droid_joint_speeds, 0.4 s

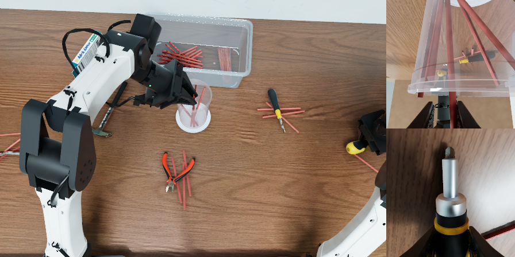R joints -29 124 89 -56 0 40, 342 -449 25, -1 2 -100, -94 -34 1, 29. L joints -18 123 101 -59 46 -107, 395 13 147, -7 -73 -68, 100 -7 -4, 19. Camera 1 -2 858, 40 1 -91, 4 -100 0

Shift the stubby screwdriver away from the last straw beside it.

[-0.03, 0.11, 0.46, -0.24, -0.01, -0.03, 0.82, 0.15, -0.14, 0.04, -0.31, -0.02, 0.23, 0.80]
